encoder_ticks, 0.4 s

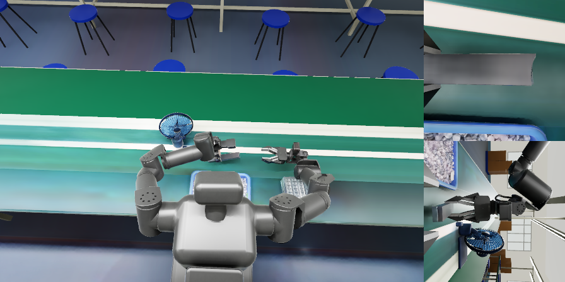R joints -46 -52 87 -53 -89 -46 86, 418 -260 145, 5 100 0, 100 -5 0, 52. L joints -57 20 -75 -100 3 75 -55, 424 -14 66, 3 -26 -96, -100 -8 -1, 33. Camera -159 9 1306, 49 2 -87, 4 -100 1
1522,1458,3043,1448,1040,1528,3031,52,1400,2281,1195,905,2079,2902,1422,33

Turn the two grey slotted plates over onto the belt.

1522,1458,3043,1448,1040,1528,3031,52,1301,2179,1045,1023,2064,2969,1366,0
